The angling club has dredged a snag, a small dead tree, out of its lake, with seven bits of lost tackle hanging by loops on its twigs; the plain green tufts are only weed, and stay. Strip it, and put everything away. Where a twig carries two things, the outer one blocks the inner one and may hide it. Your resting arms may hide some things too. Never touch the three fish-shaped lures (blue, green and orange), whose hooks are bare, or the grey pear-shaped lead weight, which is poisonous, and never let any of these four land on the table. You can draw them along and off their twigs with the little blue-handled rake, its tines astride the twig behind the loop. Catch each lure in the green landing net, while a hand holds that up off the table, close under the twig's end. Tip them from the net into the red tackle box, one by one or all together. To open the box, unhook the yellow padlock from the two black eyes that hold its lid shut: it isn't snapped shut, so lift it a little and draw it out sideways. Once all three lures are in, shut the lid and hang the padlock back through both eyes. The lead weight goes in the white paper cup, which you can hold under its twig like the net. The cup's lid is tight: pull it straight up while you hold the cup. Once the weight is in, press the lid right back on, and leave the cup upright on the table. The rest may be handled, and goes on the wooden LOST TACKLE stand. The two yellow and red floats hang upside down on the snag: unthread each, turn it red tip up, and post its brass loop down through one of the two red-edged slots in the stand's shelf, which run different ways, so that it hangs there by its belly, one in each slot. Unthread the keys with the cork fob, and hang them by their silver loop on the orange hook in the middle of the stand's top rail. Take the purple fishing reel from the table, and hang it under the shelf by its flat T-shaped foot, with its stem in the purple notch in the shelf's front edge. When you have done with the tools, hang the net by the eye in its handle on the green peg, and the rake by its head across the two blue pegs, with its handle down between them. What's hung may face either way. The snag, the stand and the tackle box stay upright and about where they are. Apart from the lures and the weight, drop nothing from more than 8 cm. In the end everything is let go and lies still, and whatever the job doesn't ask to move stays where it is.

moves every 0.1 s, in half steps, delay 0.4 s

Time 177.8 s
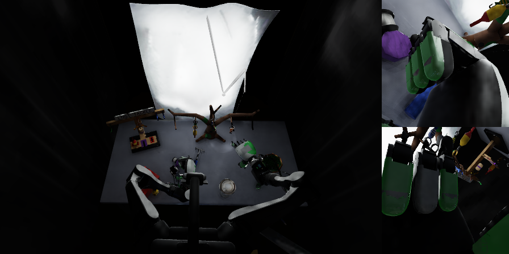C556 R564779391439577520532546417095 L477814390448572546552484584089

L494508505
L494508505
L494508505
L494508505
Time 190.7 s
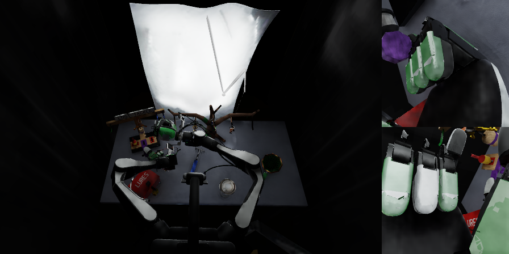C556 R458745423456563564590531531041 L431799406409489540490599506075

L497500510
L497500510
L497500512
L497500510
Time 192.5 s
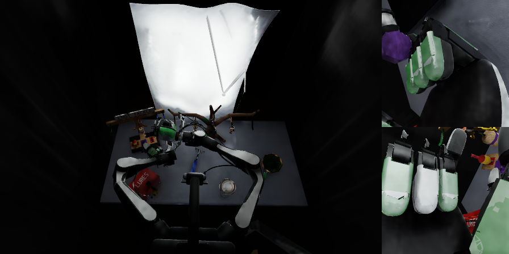C556 R458745423456563564590531531041 L430799413409489540490599506075

L497498512
L497498510
L497500510
L498500514
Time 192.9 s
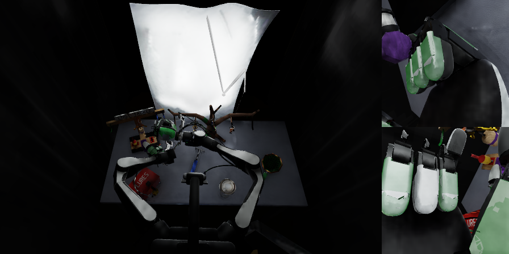C556 R458745423456563564590531531041 L429799415409489540490599506075

L497500512
L499502506
L501506502
L500508500
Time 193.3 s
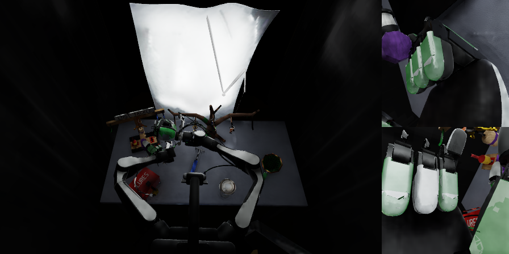C556 R458745423456563564590531531041 L428799417409488540490599506075

L500510500
L499506498
hold
hold
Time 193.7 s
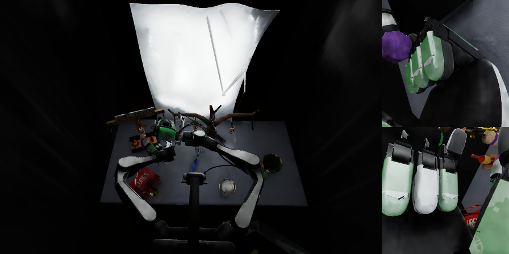C556 R458745423456563564590531531041 L428800419409489540490599506075

hold
L500502500500500500519
L500500500500500500519
L500500500500500500516
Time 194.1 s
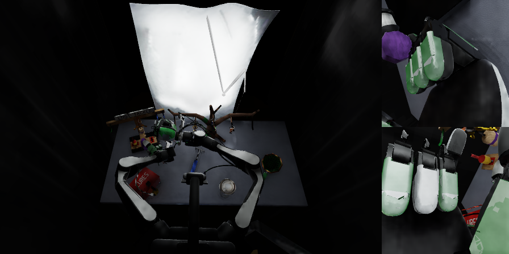C556 R458745423456563564590531531041 L428801419409489540490599506075

L498500501500500500510
L500500500500500500507
L498500501500500500506
L500500500500500500505
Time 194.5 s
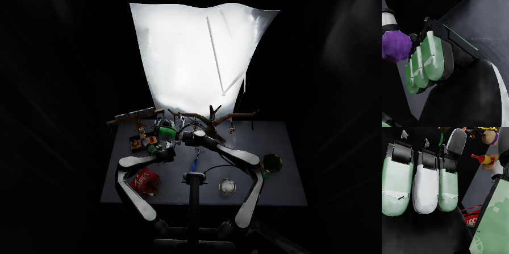C556 R458745423456563564590531531041 L428801419409489540490599506080

hold
hold
hold
hold
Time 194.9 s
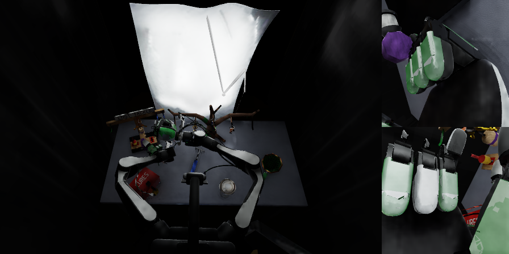C556 R458745423456563564590531531041 L428801419409489540490599506084

hold
L506502498500500500507
L514504495500500500507
L517504492500500500508
L521506492497500500507
L532504486498500501506
L546504481500500500505
L556506478499502498505
L560506480499504498505
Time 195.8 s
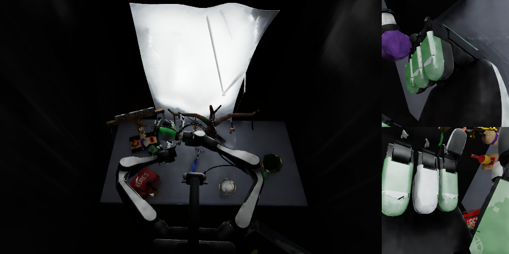C556 R458745423456563564590531531041 L430801418409488540490599506087

R528502494509502496500 L528486474504500492495
R559504488517504492500 L498466467512496486495
R578506484520506490500 L472452463514494482500
R587518482517508490500 L452444466514492482489
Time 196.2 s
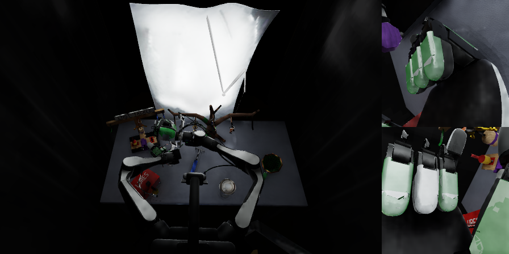C556 R458745423456563564590531531041 L436802414409488539490599506088

R582522476514510489500 L445442466514492482489
R577524469513510490500 L442442466514492482492
R570532467512510489500 L439446469514490479488
R568542467510510487500 L439450469514490479490
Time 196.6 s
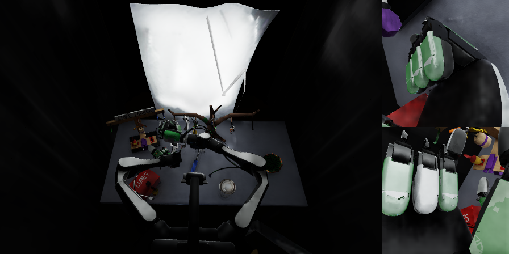C556 R467745421460557572592523533041 L438797408407495536499599512087

R565546466509512488500 L437452470516490481493
R558554471506510488500 L435456474518488481488
R552562476505510486500 L433460478520488483489
R543560480506508488500 L438466484519488486492
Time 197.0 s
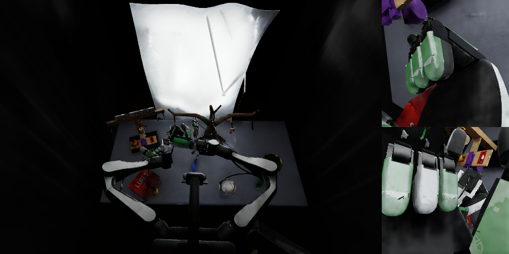C556 R480749416469550581595513529041 L429787402405504532512597521074

R540564490506508491500 L439470486520488487500
R537566500510506493500 L440474490522488489500
R532566503508506494500 L442476493521490492500
R536564518512508496500 L444480495521492492500
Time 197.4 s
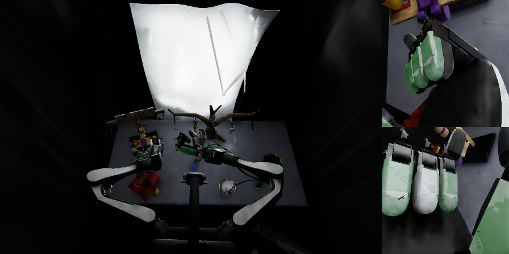C556 R491759412479546586597502523041 L419780398404513527522592533061

R530556523517506500500 L450482497521496492500
R524550525516504501500 L458484497518496494500
R518540521513504500500 L465486496515498496500
R512528519512502503500 L480492497507500500500
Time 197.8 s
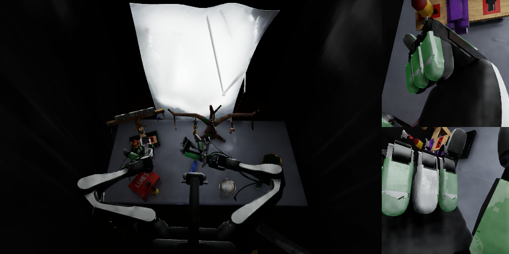C556 R498770412485539591598495518041 L410776397404518522526584548060

R509522518511500504500 L490496497
R508518517510500503500
R505514514508500501500
R506512511508500501500
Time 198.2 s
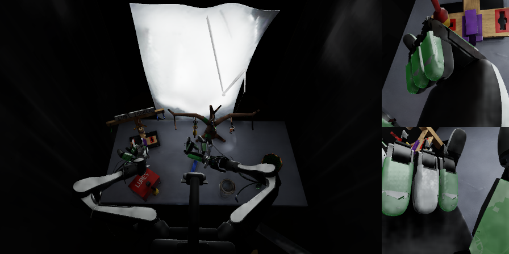C556 R503778416488529595599493514041 L403773396404519522529576558060

R504512509508500501500
R504514509507500500500
R504512509507502500500
R502508506
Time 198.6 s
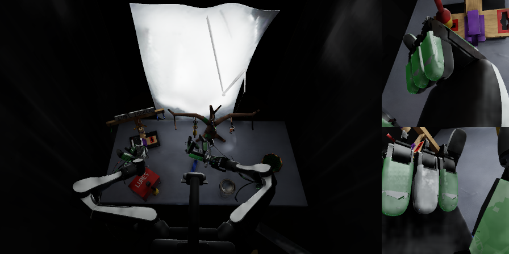C556 R504781419488523597599494514041 L402773396404519522529576558060

R500506503
hold
hold
hold
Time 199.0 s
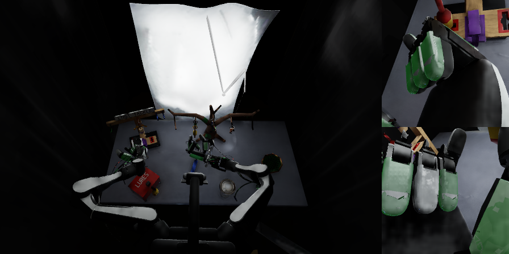C556 R505783421488518598599493513041 L402773396404519522529576558060

R501504514
R501506524
R500508530
R498504524
R496502518
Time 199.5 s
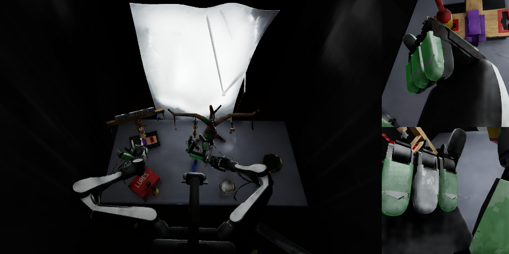C556 R505783422488517598599494513041 L402773396404519522529576558060

R496502515
R496500515
R496500518
R495500516
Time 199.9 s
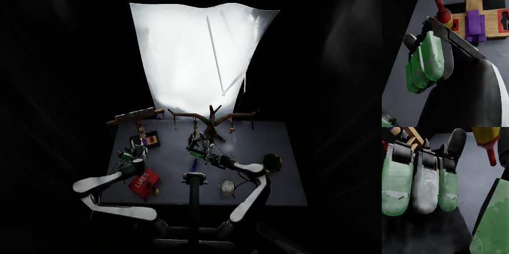C556 R506785426489518598599493512041 L402773396404519522529576558060

R497500512
R496498505
R498498501
hold
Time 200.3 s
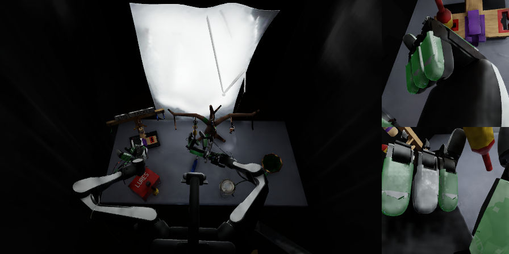C556 R505785429489518598599493512041 L402773396404519522529576558060

hold
R498498501499500498461
R498498501499500498461
R500498500500500500476
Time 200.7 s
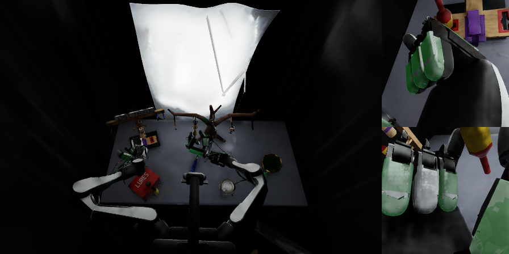C556 R505786430489518598599493512041 L402773396404519522529576558060

R499500498500500500482
R499500498500500500482
R499500498500500500482
hold
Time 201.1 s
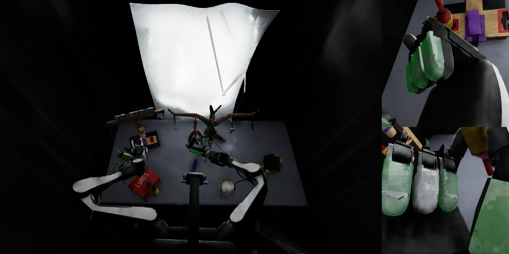C556 R505786431489518598599493513023 L402773396404519522529576558060

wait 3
R500492493
R498484484
R497480470
R497478462
R499478458
R499480458
R500482453
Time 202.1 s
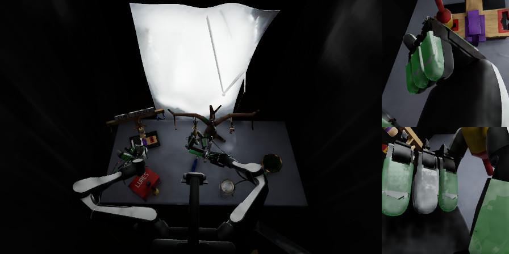C556 R504784428489517598599492513023 L402773396404519522529576558060

R499486448
R488470457488500514490
R477452470483502528490
R472442479481502534490
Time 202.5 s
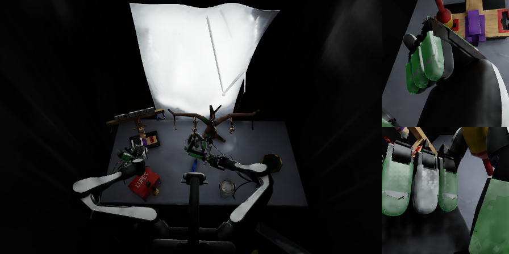C556 R503780421489516598599493513023 L402773396404519522529576558060

R470444483479502536490
R471454484476500535490
R471458484476500535490
R472462483477500532490
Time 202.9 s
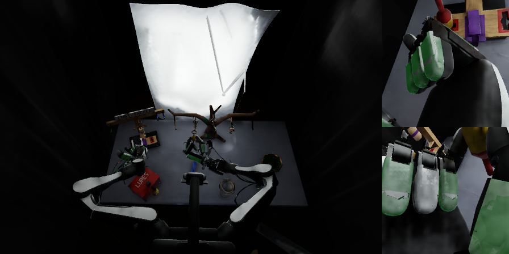C556 R501774415488523597599504511023 L402773396404519522529576558060

R472466483476498531490
R470472483474496532490
R470474483474496532490
R470478483474496532490
